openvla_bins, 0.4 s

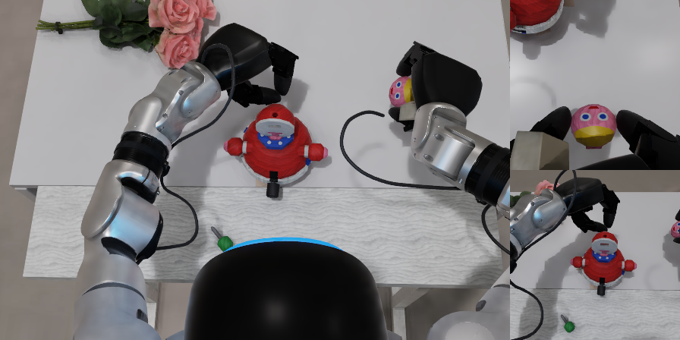R 202 -111 806, -30 -2 95, 14 -99 2, 43, tips -11 51 128, -16 102 125, -48 36 55. L 31 -107 800, 58 45 68, 69 -72 -10, 0, tips 14 82 119, 14 87 124, 51 47 52. Camera 845, -6 -35 -93

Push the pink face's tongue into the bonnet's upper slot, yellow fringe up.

122 130 122 128 130 116 0 128 128 128 128 128 128 128 128 128 128 128 128 128 128 128 0 128 128 128 128 128 128 128 128 128
